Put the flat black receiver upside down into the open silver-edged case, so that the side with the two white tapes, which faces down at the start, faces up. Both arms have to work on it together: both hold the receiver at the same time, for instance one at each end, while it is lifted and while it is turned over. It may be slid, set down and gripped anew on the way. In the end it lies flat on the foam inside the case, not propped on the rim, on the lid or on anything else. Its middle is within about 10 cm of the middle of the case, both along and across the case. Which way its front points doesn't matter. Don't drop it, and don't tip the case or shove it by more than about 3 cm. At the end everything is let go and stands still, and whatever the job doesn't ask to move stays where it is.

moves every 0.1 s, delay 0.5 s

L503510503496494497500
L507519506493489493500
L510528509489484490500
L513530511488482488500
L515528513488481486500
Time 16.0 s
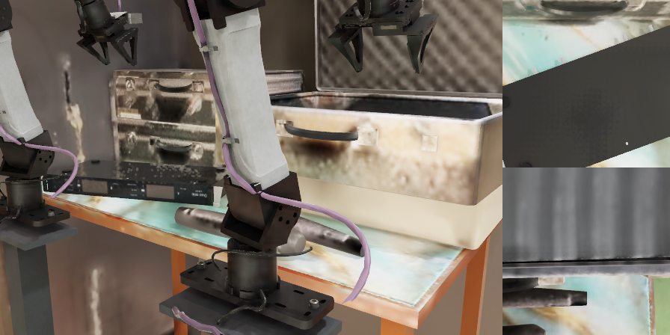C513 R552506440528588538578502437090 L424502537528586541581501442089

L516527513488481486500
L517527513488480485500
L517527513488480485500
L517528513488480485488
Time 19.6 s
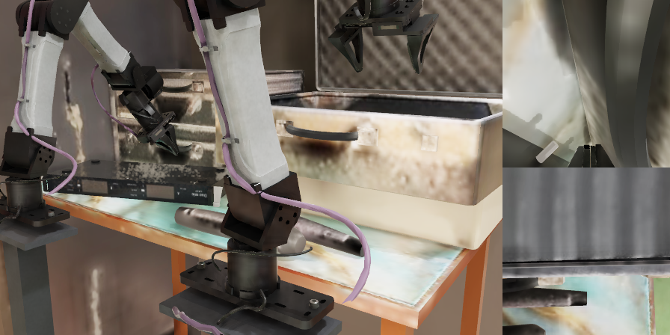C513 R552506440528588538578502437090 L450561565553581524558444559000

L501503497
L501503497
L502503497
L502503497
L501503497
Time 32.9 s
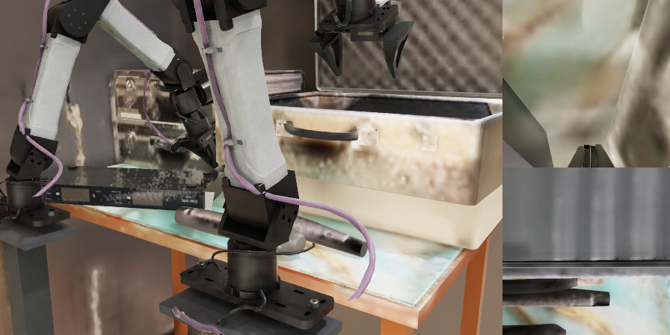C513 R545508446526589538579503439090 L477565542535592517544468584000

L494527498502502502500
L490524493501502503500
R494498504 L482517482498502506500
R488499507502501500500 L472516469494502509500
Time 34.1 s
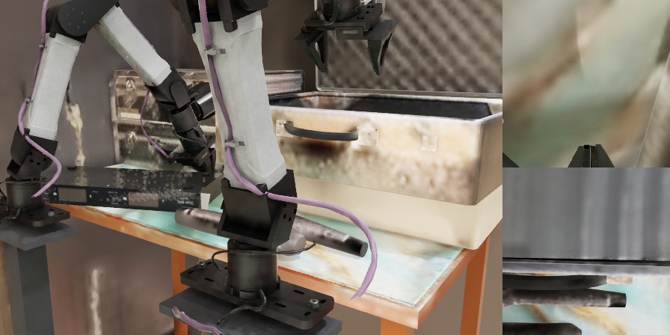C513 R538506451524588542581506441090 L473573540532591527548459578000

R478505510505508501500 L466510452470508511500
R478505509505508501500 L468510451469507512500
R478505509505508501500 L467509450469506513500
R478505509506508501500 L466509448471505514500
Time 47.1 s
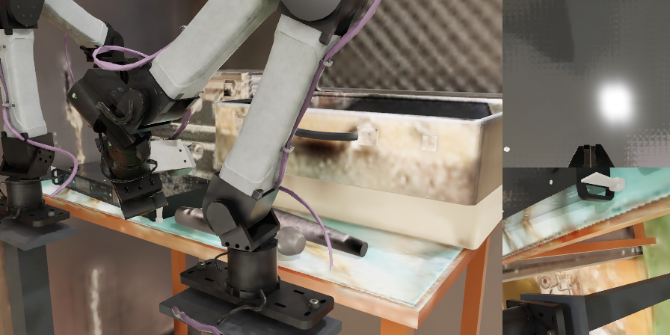C513 R449553448480558579540578452090 L423555531511599499576492565000

L545501497498500494500
L546502496498499494500
L541501497499500495500
L545502496499500494500
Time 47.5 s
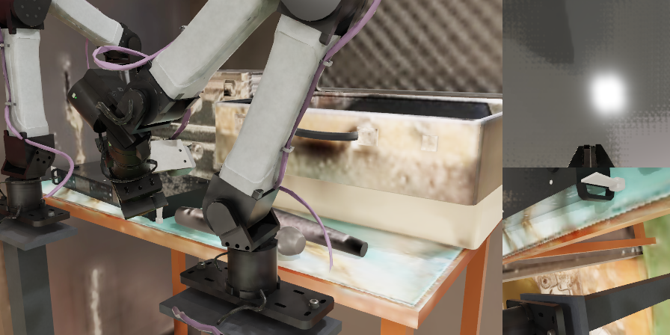C513 R449553448480558579540578452090 L435555530515599498576489564000

L546503496499499494500
L541503497498500495500
L542504496498500495500
L540504496498500495500
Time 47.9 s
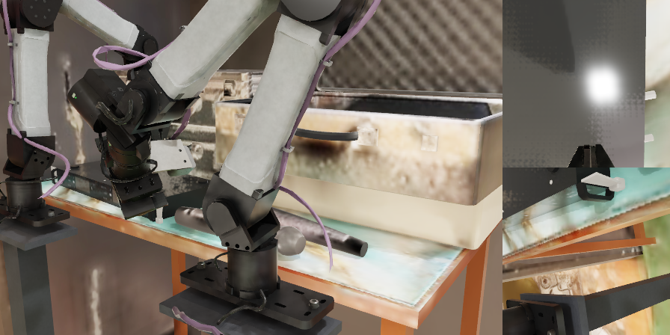C513 R449553448480558579540578452090 L447556528519598497577487562000

L539505495498500495500
L531503495498500496500
L526503497498499496500
L524502497498499496500
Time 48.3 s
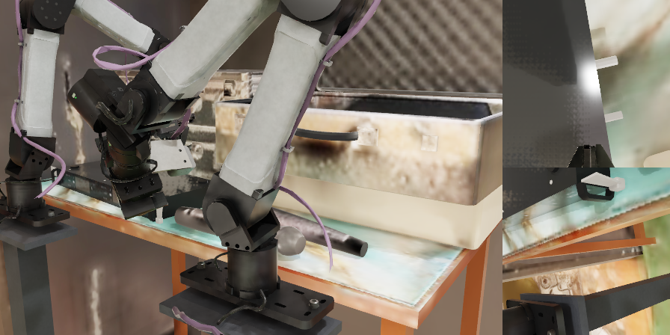C513 R449553448480558579540578452090 L459558527522597497578484561000

L525503496498500496500
L524503495498501497500
L522502496498501497500
L520502496498500497500
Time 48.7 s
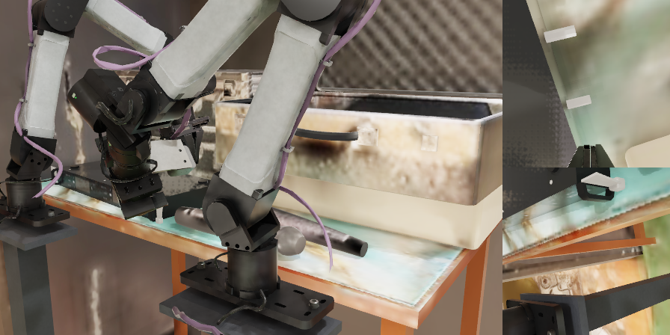C513 R449553448480558579540578452090 L467559526525597497578482560000

L519502496498500497500
L519503495498501498500
L518502495498501498500
L516501496498501498500
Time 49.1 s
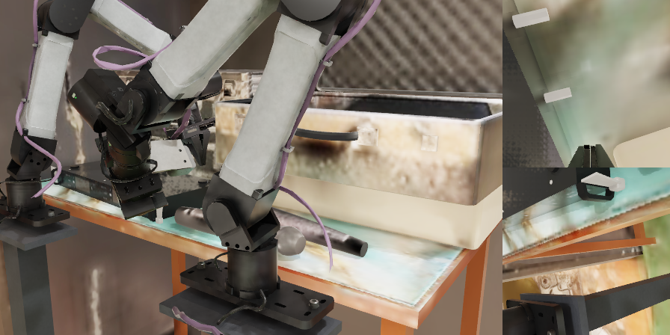C513 R449553448480558579540578452090 L471560526526596497578481560000

L512501496
L511501496
L510501496
L510501496
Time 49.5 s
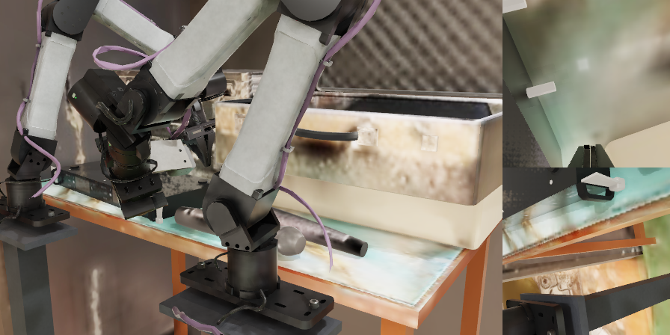C513 R449553448480558579540578452090 L475561526527596497578480559000

L510501496
L510501496
L510501496
L510501496
L508501496
L505501497
L502500499
hold
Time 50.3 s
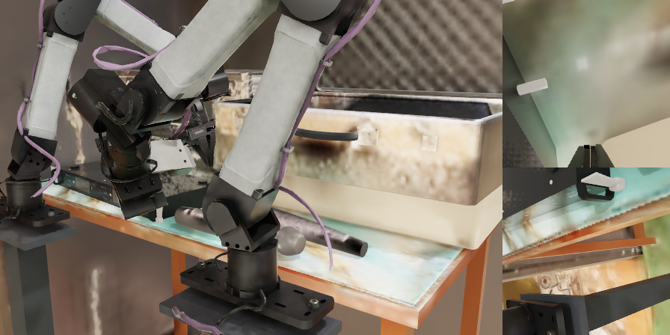C513 R449553448480558579540578452090 L475561526528596497578479559000

hold
hold
L500508499
L500516497500502500500
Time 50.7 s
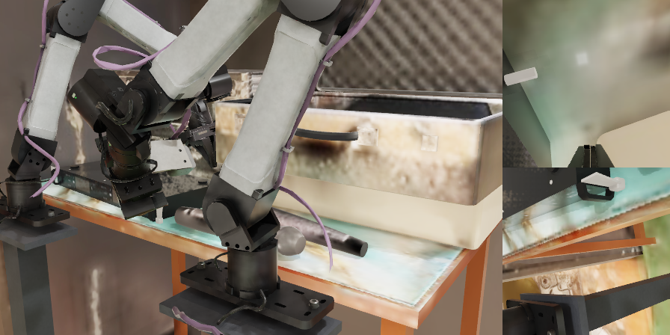C513 R449553448480558579540578452090 L477561525529596495578480559000

L498524495
L496531494499503501500
L496534495
L498534497
L496526495500502501500
L493518493
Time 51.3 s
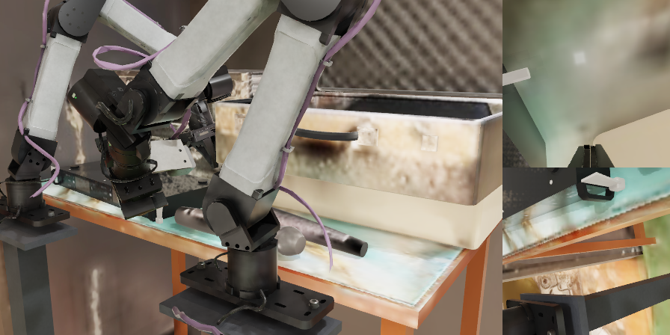C513 R449553448480558579540578452090 L478562525530595496578478559000

L482510482497502504500
L472507474494503507500
L474502475494502506500
L466501468491503510500
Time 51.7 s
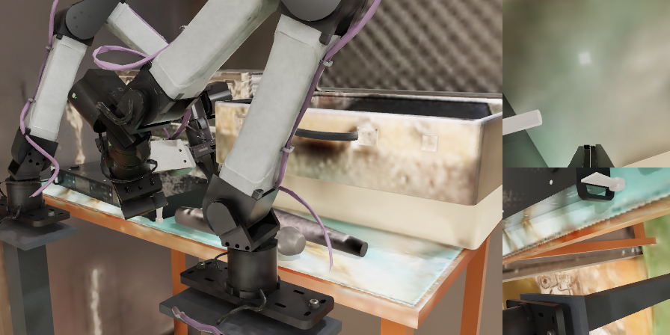C513 R449553448480558579540578452090 L477573524529596494578480559000

L460503462487504514500
L459502461483505518500
L459501460480507521500
L459499462478508523500
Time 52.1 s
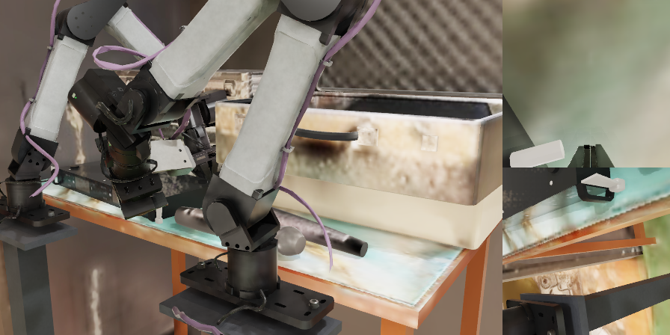C513 R449553448480558579540578452090 L476575522528596493579481559000

L461500464477509523500
L459501462478508522500
L455500459478508522500
L451499455479507521500
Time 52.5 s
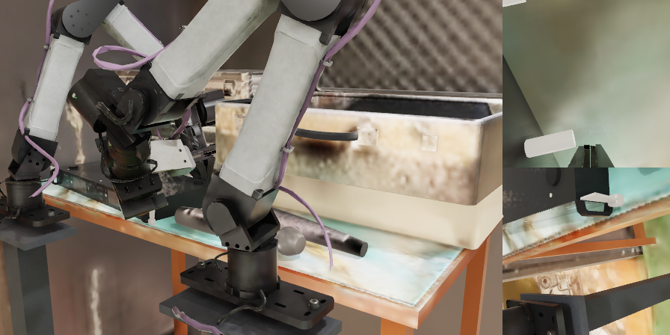C513 R449553448480558579540578452090 L473574518525596488580486559000

L450499455481508520500
L450499456484507519500
L451500457486507517500
L451499459488507516500
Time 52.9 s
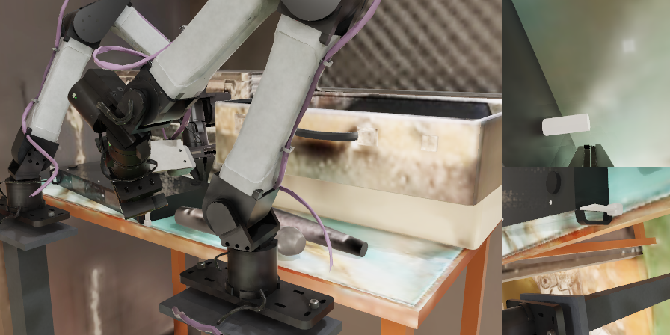C513 R449553448480558579540578452090 L471573515514596476584501555000

L453496462490507515500
L459493468492506512500
L463492474494505511500
L467492479495504510500
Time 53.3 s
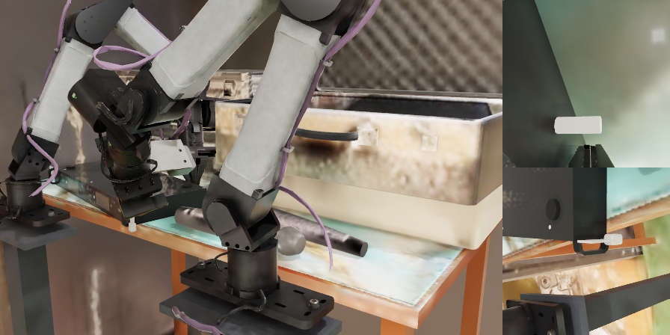C513 R449553448480558579540578452090 L466573509507594467586512550000

L470492482495504510500
L475494487497503508500
L478496490498503507500
L481497493500503505500
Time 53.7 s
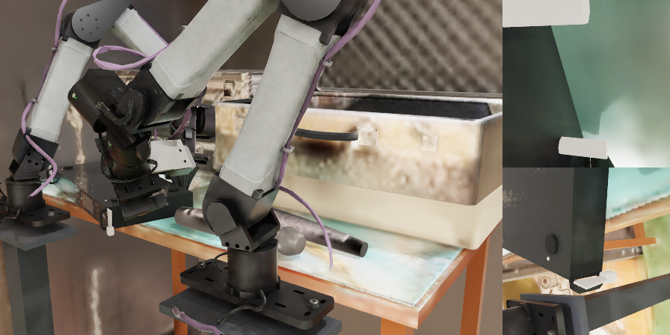C513 R449553448480558579540578452090 L461575502500592462587518545000

L483498495501503504500
L485498497502503503500
L487499498502503502500
L489499500503503501500
L491499501504502500500
L492498501503502501500
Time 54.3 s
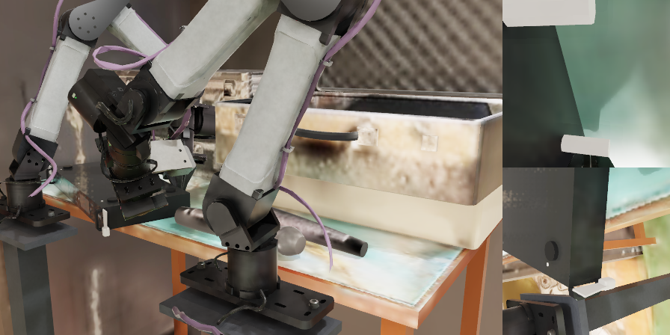C513 R449553448480558579540578452090 L460575501500592462588518545000

L492497500503502501500
L491496499
L491496499
L491496498
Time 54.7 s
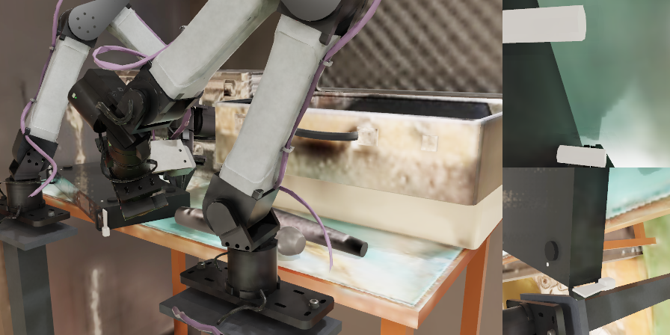C513 R449553448480558579540578452090 L460575502501593464588517544000

L491496497
L491496497
L491496497
L491496497
